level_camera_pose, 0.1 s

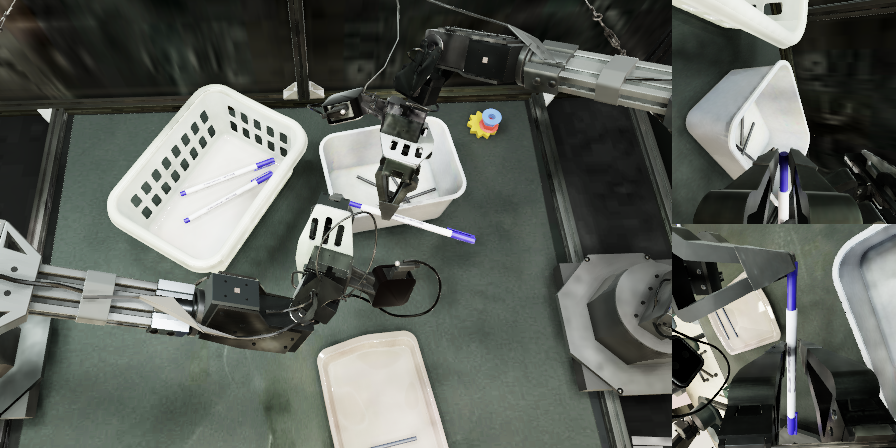R 73 641 297, -25 81 -52, 24 58 78, 8. L 8 641 306, 27 49 83, 17 -87 46, 7. Camera 796, 1 92 40, 100 -1 0
R518660324475581448524558578008 L502660326527549583517413546007

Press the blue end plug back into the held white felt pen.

R518660324475581447524558578000 L505660325527549583516413546000
